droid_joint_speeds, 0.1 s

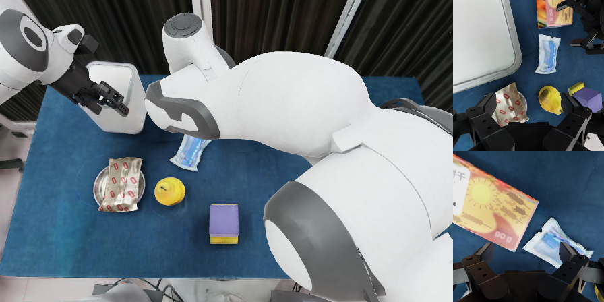R joints 33 31 4 -107 -3 138 61, 520 129 93, 1 1 -100, -93 -36 -1, 85. L joints 6 -3 11 -135 -23 117 -2, 442 311 213, -9 -40 -91, -20 -89 41, 85. Camera 112 12 865, 36 3 -93, 9 -100 0

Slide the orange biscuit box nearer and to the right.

[0.06, 0.42, -0.13, 0.70, 0.08, -0.31, 0.50, 0.00, 0.00, 0.00, 0.00, 0.00, 0.00, 0.00, 0.00, 0.00]
